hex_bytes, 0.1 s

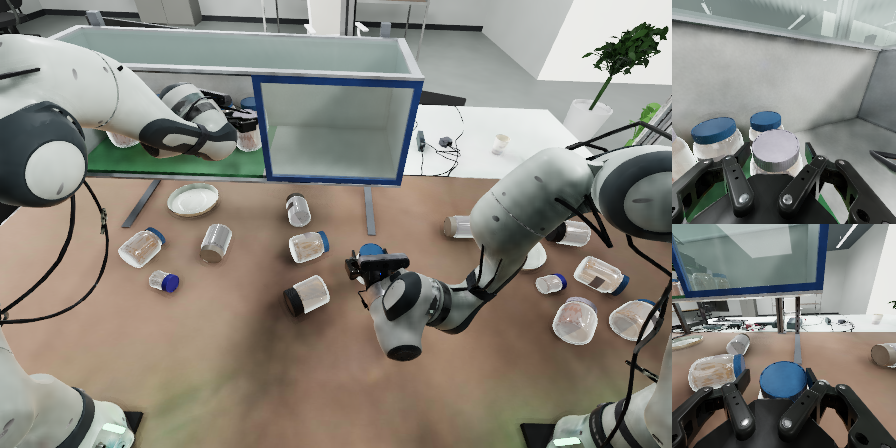R 118 709 601, -10 25 96, 99 1 10, 88. L -269 471 933, 39 26 88, 92 -1 -40, 87. Camera 822, 2 71 71, 100 -3 0

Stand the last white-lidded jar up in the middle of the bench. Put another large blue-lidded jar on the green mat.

86C8097737F47F38080047F480575A80080080000D
